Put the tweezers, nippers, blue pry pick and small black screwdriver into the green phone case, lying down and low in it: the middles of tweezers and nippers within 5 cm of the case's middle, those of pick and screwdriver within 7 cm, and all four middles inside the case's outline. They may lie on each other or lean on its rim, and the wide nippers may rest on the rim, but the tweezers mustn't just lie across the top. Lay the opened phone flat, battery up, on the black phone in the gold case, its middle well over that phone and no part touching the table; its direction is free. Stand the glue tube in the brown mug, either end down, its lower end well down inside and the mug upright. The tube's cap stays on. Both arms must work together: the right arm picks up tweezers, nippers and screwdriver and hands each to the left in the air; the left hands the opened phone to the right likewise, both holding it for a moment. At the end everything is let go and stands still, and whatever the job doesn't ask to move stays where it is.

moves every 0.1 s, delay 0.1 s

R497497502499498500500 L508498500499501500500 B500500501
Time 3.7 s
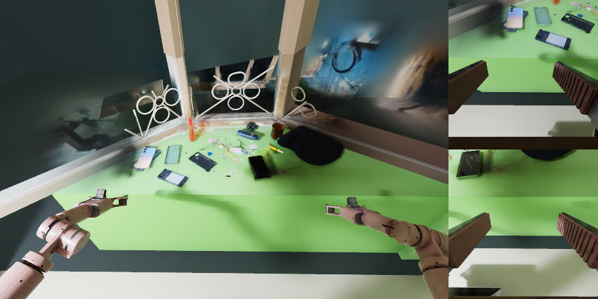C541 R612686377499570571600501501081e616626253 L389679380499565576600500501080e385625251 E500541

R496494503498496499500 L518495501498503500500
R492488508497492497500 L532491502496505501500
R487484511495488497500 L544487503494507501500
R485480514494486497500 L553483505493509501500
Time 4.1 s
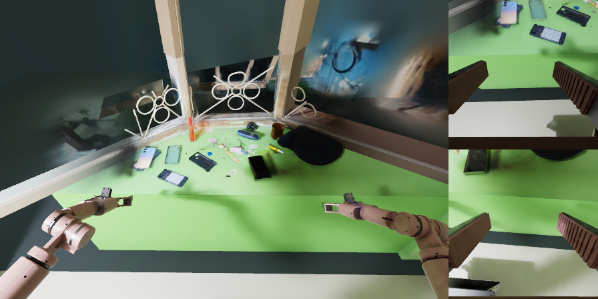C541 R608683379493574567599499511081e619625258 L397678379501570571600502496080e387625255 E500541

R484478515494485496500 L557481505493509502500
R483477516494485496500 L559479505493510501500
R483478516494485496500 L558480505493510501500
R483477517494485496500 L558480505493509502500
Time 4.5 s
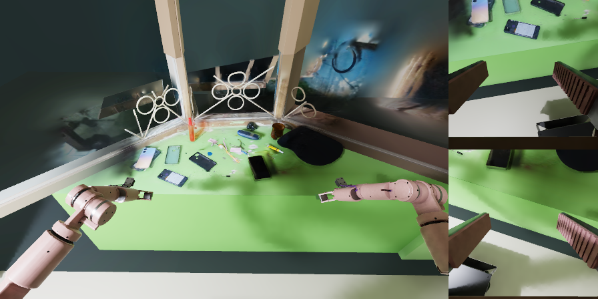C541 R599675384483581556594496534081e625620275 L420671380509579561598503482080e394623269 E500541

R482477517494485496500 L559480504493510502500
R482477516494485497500 L559479505493510501500
R482477516494486497500 L558479505493509501500
R482477516494486496500 L558478504493510502500
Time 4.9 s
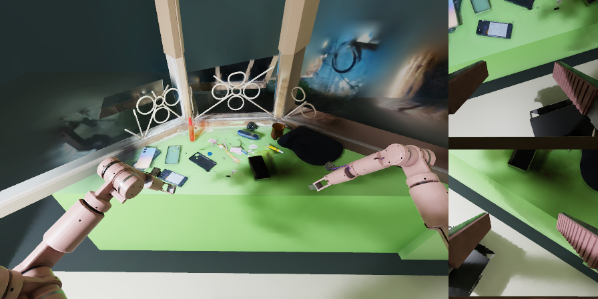C541 R591667390476587544584496554081e625611292 L441666381513585550595503470080e404617284 E500541

R482477516494485497500 L558478504493510502500
R484479515494486498500 L553479504494508501500
R485481514495488497500 L548481503494508501500
R489486510497492498500 L535486503496506501500
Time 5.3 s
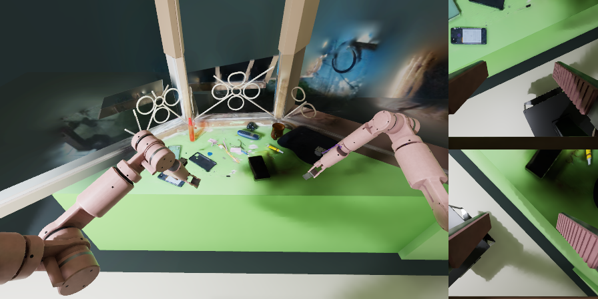C541 R582657396472592527568499574081e619595311 L467658382518592536590500456080e419603299 E500541

R493491506498495499500 L523488503499504501500
R497496503 L512494501
L505496501
R502501500 L503497500
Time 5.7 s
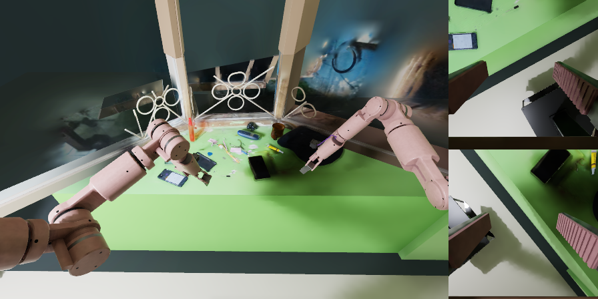C541 R579653399472593523562499578081e614587317 L475655382518593532588500452080e424595304 E500541

R502501500 L503498500
R502501500 L503498501
L502498501
L502498500
hold
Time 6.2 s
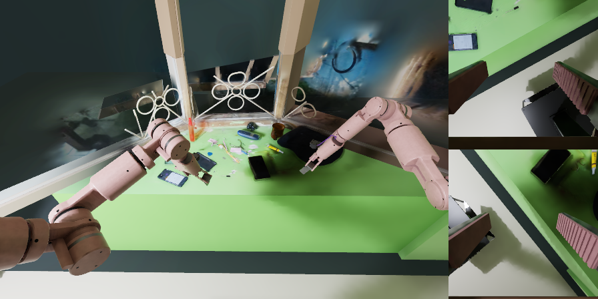C541 R579653399472593523562499578081e614587317 L475655382518593532587500452080e424595304 E500541

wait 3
B505500500
B510501500
B515501500
B518501500
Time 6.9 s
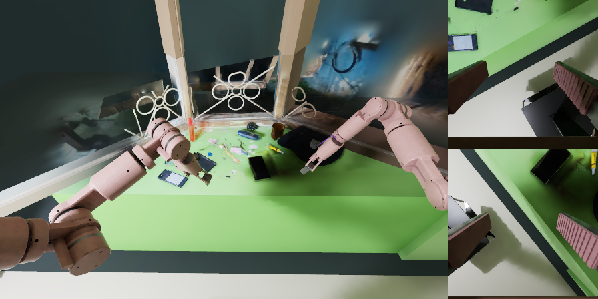C541 R579653399472593523562499578081e614587318 L475655383518593532587500451080e424595305 E500541

B519501500
B519501499
B519502499
B519502500
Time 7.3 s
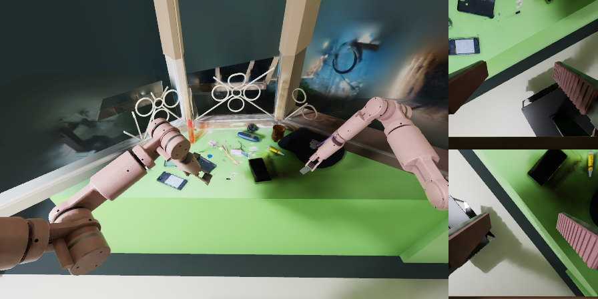C541 R579654399472593523563499578081e614587318 L475655384519593532587500451080e424596306 E500541

B519502500
B519502500
B519502500
B518502500
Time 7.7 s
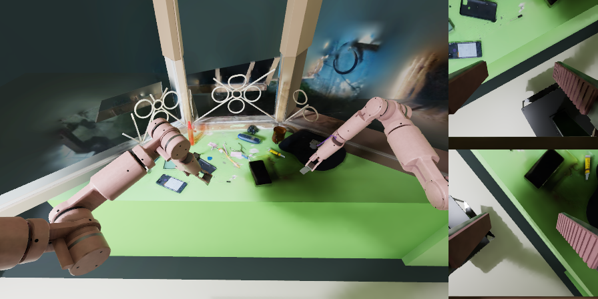C541 R580654398472593523563499578081e615588316 L476655383519593532587500451080e424596305 E500541

B518501499
B518501499
B519501500
B519502500
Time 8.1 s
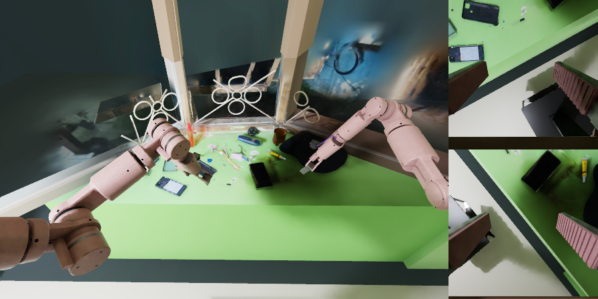C541 R581655397473593523564499577081e615588315 L477656382519593532587500450080e424596305 E500541

B519502500
B519502500
B519502499
B519502499
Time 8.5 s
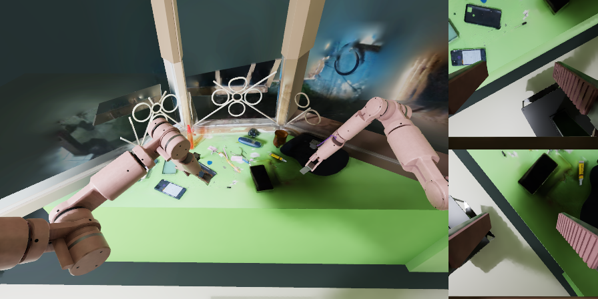C540 R581648403473593523564499577081e614582321 L476650389519593532587500450080e424590311 E500541

B519502500
B519502500
B519501499
B519501499
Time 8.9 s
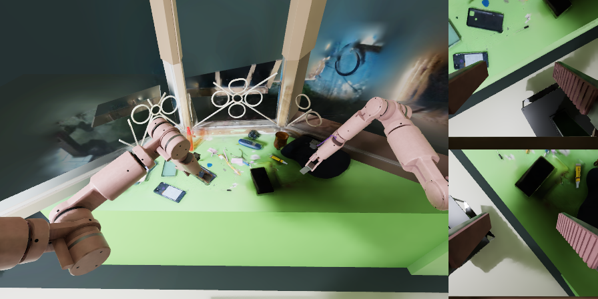C541 R582653401473593523563499577081e616587319 L477654386519593532587500450080e426595309 E500541

B519501500
B519502500
B519502499
B519502499
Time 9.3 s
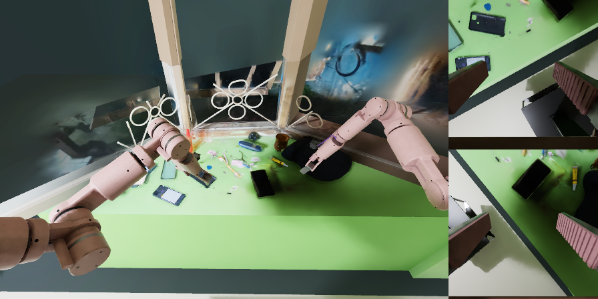C542 R584660395473593523564499577081e618594313 L480661381519593532586500450080e427602304 E500541

B519502500
B519502500
B519502499
B519501499
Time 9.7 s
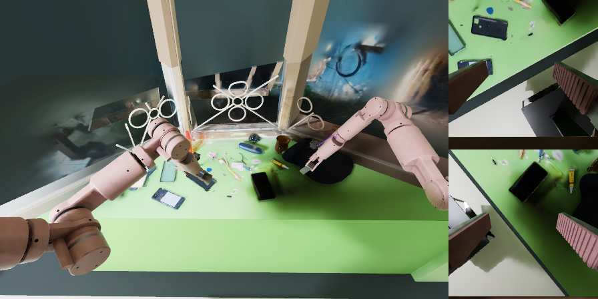C541 R582655401473593523564499577081e616588319 L478656387519593532587500450080e425597309 E500541

B519501499
B518501500
B518502500
B518502499
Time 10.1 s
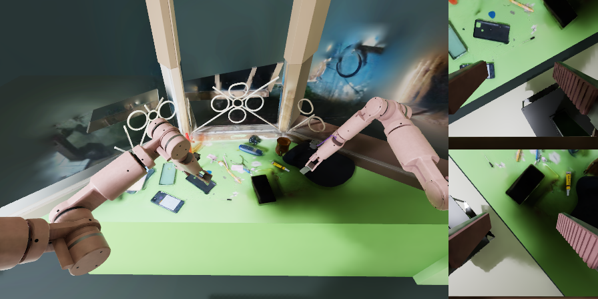C540 R581653401473593523564499577081e614586319 L476654387519593532586500450080e424595310 E500541

B519502499
B519502500
B519502500
B519502499
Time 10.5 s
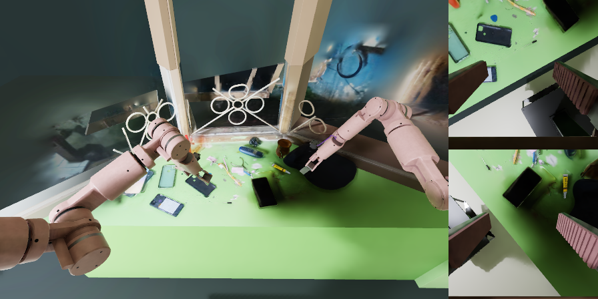C541 R580655398473593523564499577081e614588316 L476656384519593532587500450080e424597306 E500541

B519501499
B519501499
B519501500
B519502500
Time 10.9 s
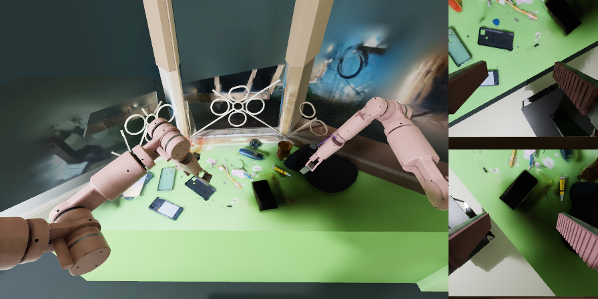C541 R579655399473593524565499576081e612589316 L475656386520593532586500449080e421597310 E500541

B519502499
B519502499
B519502500
B519502500
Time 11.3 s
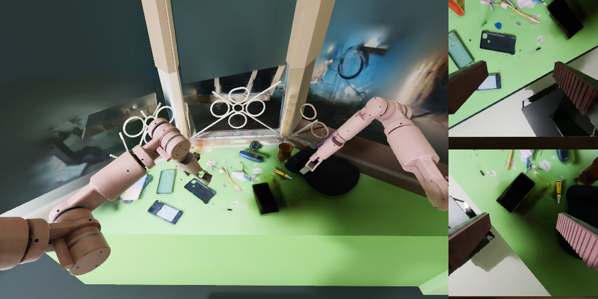C541 R580652401473593523563499577081e614586320 L476654387519593532587500450080e424594309 E500541

B519502500
B519501499
B519501499
B519501500
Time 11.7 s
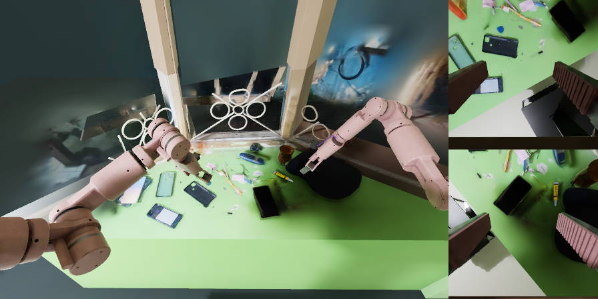C541 R580648402473593523563499577081e614582320 L476649387519593532587500450080e424590310 E500541

B519502500
B519502499
B519502499
B518502499
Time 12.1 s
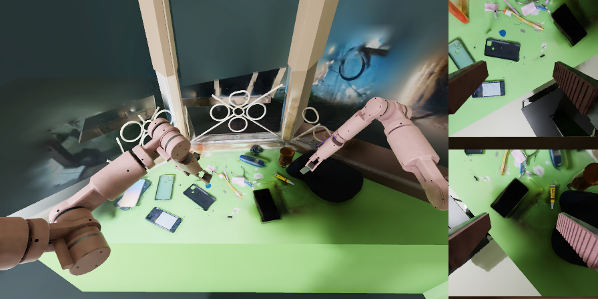C540 R584650401473593524564499577081e617584319 L480651387519593532586500449080e427592311 E500541

B518502499
B518502500
B519501500
B519501500
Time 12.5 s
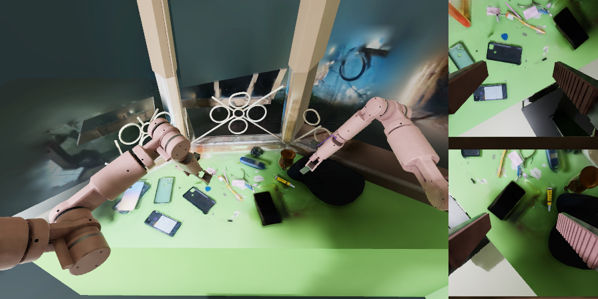C541 R579654401473593524564499577081e612588318 L474655387519593532586500449080e422596310 E500541

B519501500
B519502499
B519502499
B519502499
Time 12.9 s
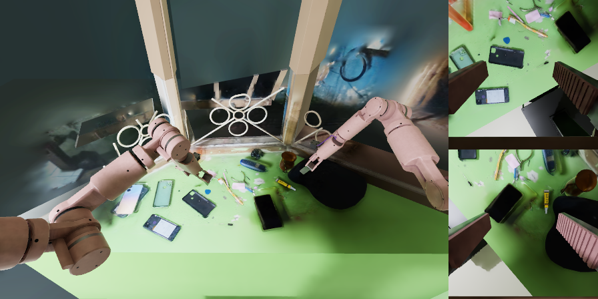C541 R579655398473593523563499577081e613589316 L474656383519593532587500450080e422597306 E500541

B519502499
B519502500
B519502500
B519501499
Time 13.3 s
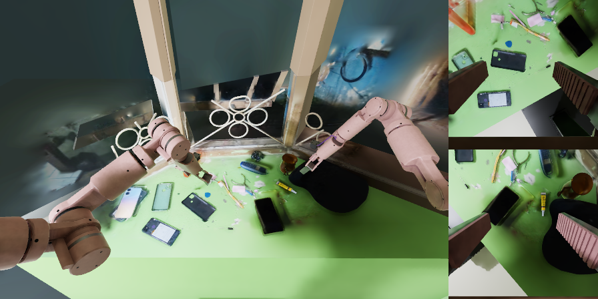C541 R580657398473593523564499577081e613591316 L475659384519593532587500450080e423599307 E500541

B519501499
B519501500
B519502500
B519502499
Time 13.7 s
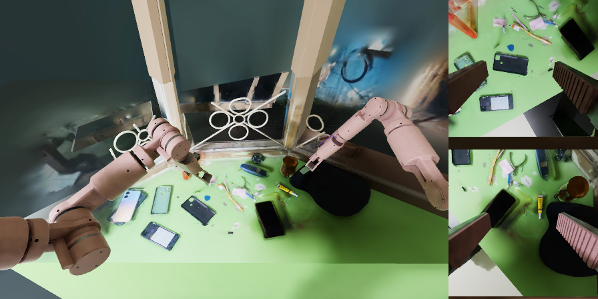C541 R580655402473593523564499577081e614589320 L476656387519593532587500450080e424597310 E500541

B519502499
B519502500
B519501500
B518501499
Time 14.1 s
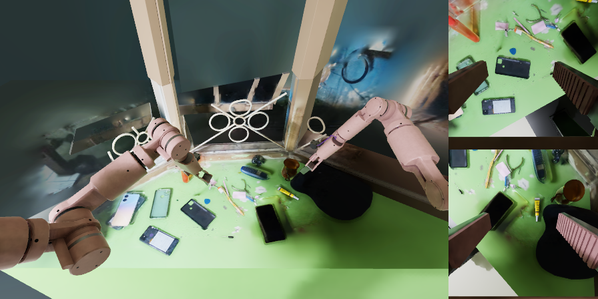C542 R580653398473593524564499577081e614587316 L476654384519593532586500450080e423595307 E500541

B518502499
B518502500
B519502500
B519502499
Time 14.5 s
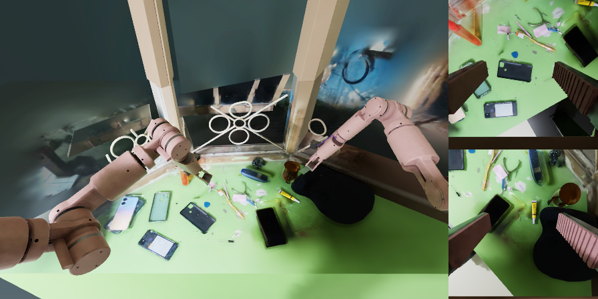C541 R580656399472593523563499578081e615590317 L476657383519593532587500451080e425598305 E500541

B519501499
B519501499
B519501499
B519502500
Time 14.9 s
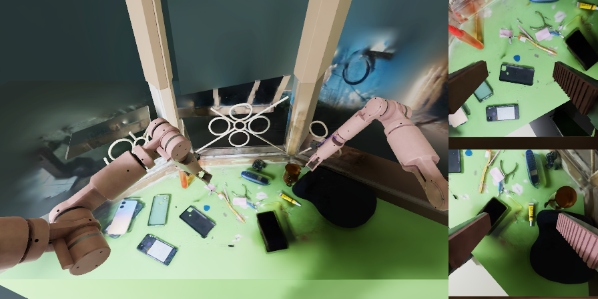C541 R577655402473593524564499577081e610589320 L473656388519593532586500449080e420597311 E500541

B519502500
B519502499
B519502500
B514501500
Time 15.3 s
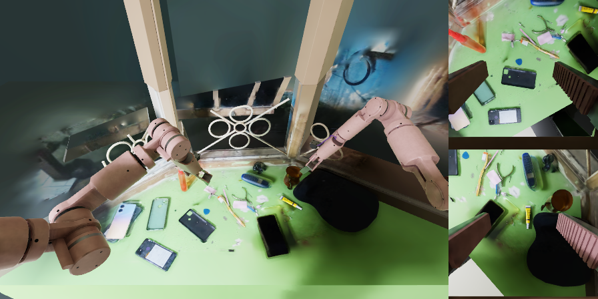C540 R577652402472593523563499578081e612585320 L473653387519593532587500451080e421594309 E500541

B509501500
hold
hold
hold
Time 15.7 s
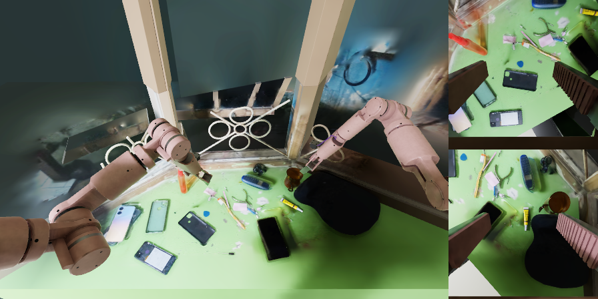C541 R583655397473593524564499577081e617589315 L479656383519593532586500450080e426597306 E500541

hold
R500507500e500506501 L500508500e500506501
R500514500e500513501 L500514500e500513501
R500516500e501518501 L499516499e501519501
R500518501e501520501 L500519500e501521501
R500518500e500519501 L500519500e501518501
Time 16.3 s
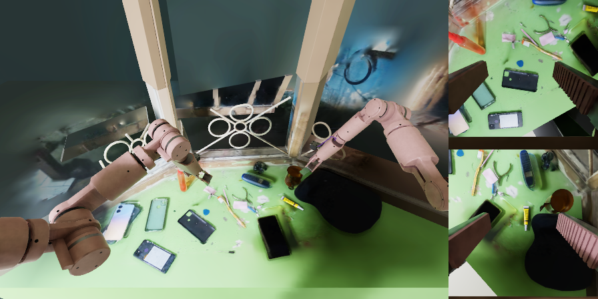C541 R577659403473593523563499577081e611592321 L473660388519593532587500450080e421600311 E500541

R500518500e500518500 L499518500e500517501
R499517500e501520501 L499517500e501519502
R500518500e501521501 L500518500e501520502
R500518500e501519501 L501518500e501519501
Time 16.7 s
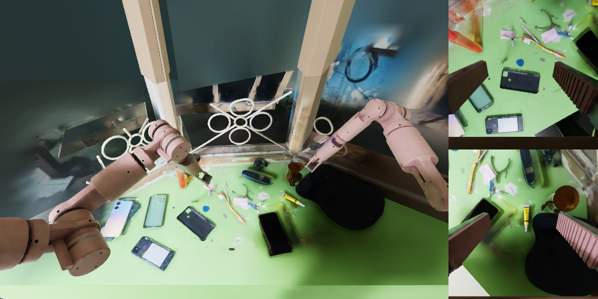C541 R581658397473593523564499577081e614591315 L476659383519593532586500450080e424599305 E500541

R500518500e500518501 L500517500e501517501
R501518500e500518501 L500518500e501517501
R500516500e501519502 L500517500e501519502
R500518501e501521502 L500518500e501521502
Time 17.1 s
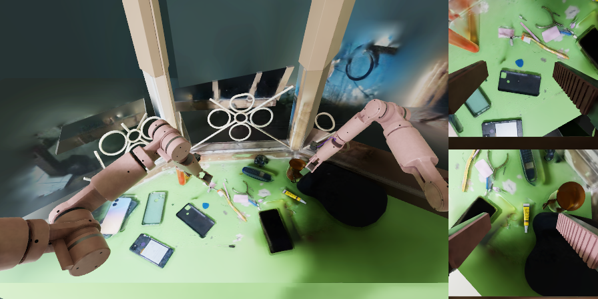C541 R579656397473593523563499577081e612589315 L475657383519593532586500450080e422597305 E500541

R500518500e500519501 L500518500e501519501
R500518500e500518500 L500518501e500517501
R500518500e500517501 L500518500e500517501
R500518500e500518501 L500518500e501518501
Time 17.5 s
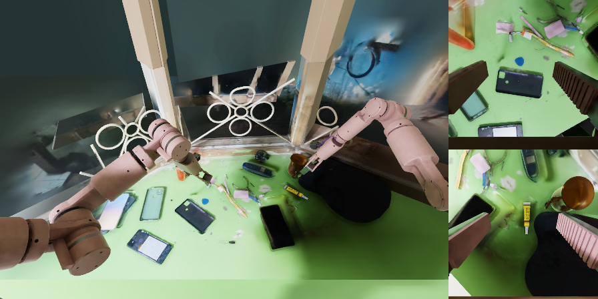C541 R581655400473593524564499577081e613588318 L476656387519593532586500449080e423596310 E500541

R500517500e500518501 L500517500e501518501
R500517500e500518501 L499518500e500517501
R500518500e500517500 L500518500e500517501
R500518500e500517501 L500518500e501517501
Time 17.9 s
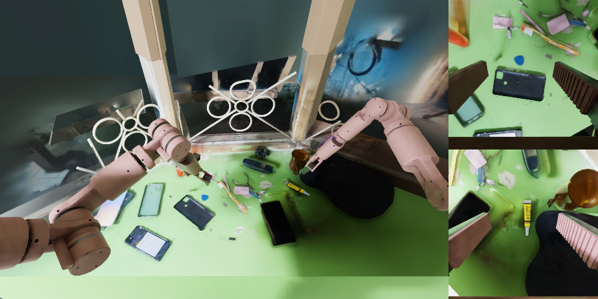C541 R578656400473593523563499578081e612590318 L474658384519593532587500451080e422598306 E500541

R500518500e500518501 L500518500e501517501
R500518500e500518501 L500518500e501518501
R500517500e500518501 L500517500e501517501
R500517501e500517501 L500518500e501517501
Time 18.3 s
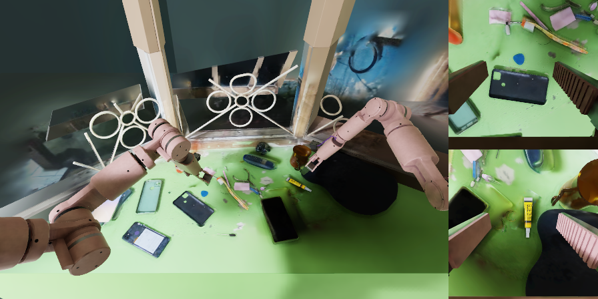C541 R580658399473593523564499577081e613592317 L476659385519593532586500449080e423600308 E500541

R500518500e500517501 L500518500e501517501
R500518500e500518500 L500518500e500517501
R500512500e500512501 L500512500e500511501
R500506500e500506500 L499506500e501505501
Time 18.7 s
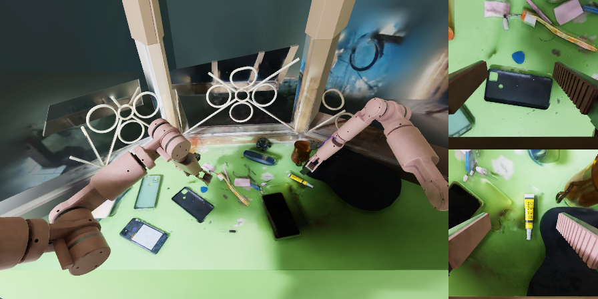C541 R580656397473593523564500577081e613589316 L476657384519593532586500449080e423597307 E500541

R500503500e500504501 L499503500e501503501
R500502500e501504501 L500502500e501503501
R500502500e501505501 L500503500e501504502
R500503500e501505501 L500503500e501505502
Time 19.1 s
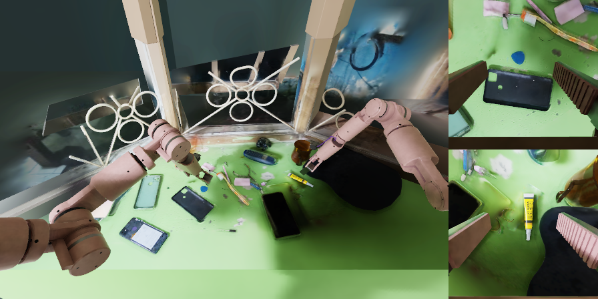C541 R579654399473593523564499577081e612587317 L474655385519593532586499450080e422595308 E500541

R500503500e501506501 L500503500e501505502
R500503500e502507502 L500503500e501506502
R500505500e501505501 L500505500e501505501
R500503500e500504501 L500503500e501503501
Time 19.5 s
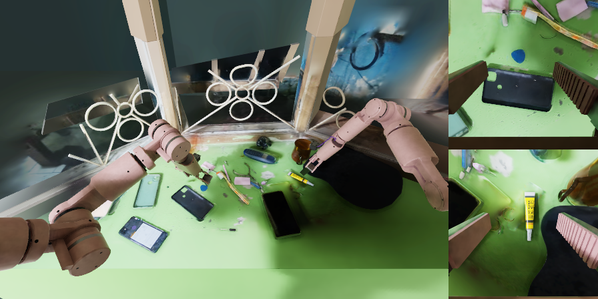C541 R578654399473593523564500577081e612587317 L474655385519593532586500450080e422595308 E500541

R500503500e500504501 L500503500e501504502
R500503500e501505501 L500503500e501504502
R500502500e501505501 L500503500e501505502
R500502500e502506501 L500503500e501506502
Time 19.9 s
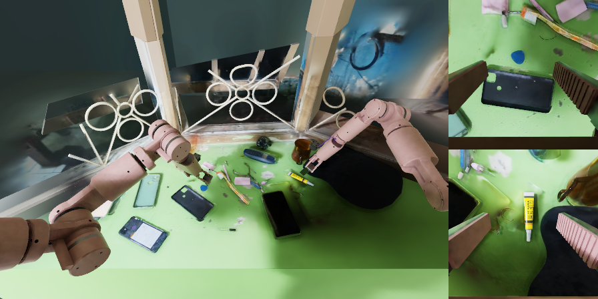C541 R579655399473593523564499577081e612587317 L474655385519593532586499450080e422595308 E500541

R500502500e502506502 Le501505502
R501503500e500503501 L500502500e501503501
Re500500501 Le501500501
Re500500501 Le500500501
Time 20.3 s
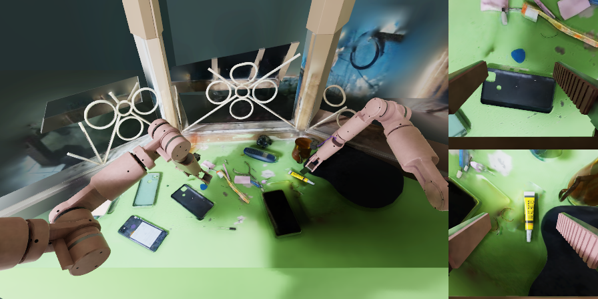C541 R581654399473593523563499577081e615587317 L477655384519593532587500450080e425595307 E500541

Re500500501 Le500500501
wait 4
R499502501500500500492 L500502501500500500494
R498503502500500499492 L500503502500501500494
R497505504501500498477 L499504504500502500483
R495507505502500498482 L499506505500502500486
R494509506502500498474 L500507506500502500479
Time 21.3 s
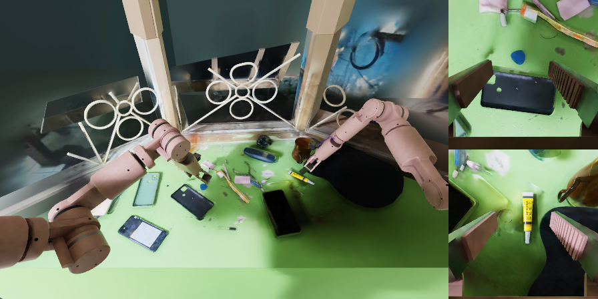C541 R581655400474594524564497577063e614587317 L477656385520593532585500448067e424595307 E500541

R494510507502500497483 L500508507500503500487
R494511506502500498486 L500510507501503500489e493498505
R494513506502500499494 L500512507501502499495e494498505
R495514505 L500514506
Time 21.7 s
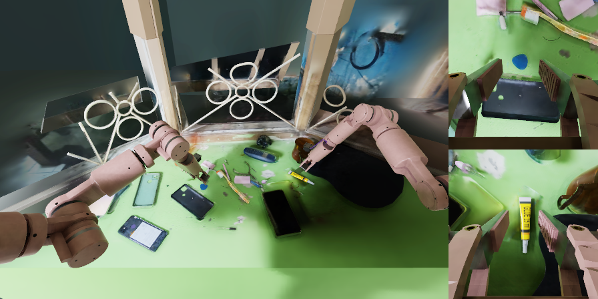C541 R579660403478594528564493577039e611587317 L478660388522592532583499445048e423593309 E500541

R496514504 L502514504
R497510503 L502510503
R498507501 L501506503
R499504501 L501503501
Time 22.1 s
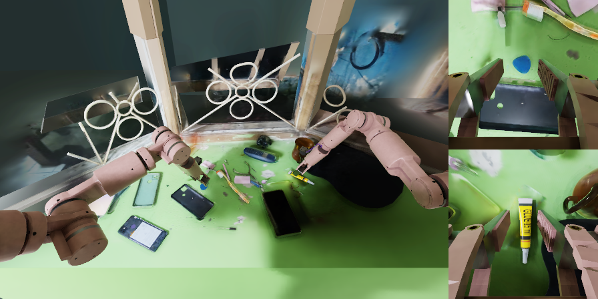C541 R577665404478594528564492577038e608586318 L478665390522592532583499444047e423592310 E500541

hold
hold
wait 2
R499502501 L500503501
R499504502 L501505502
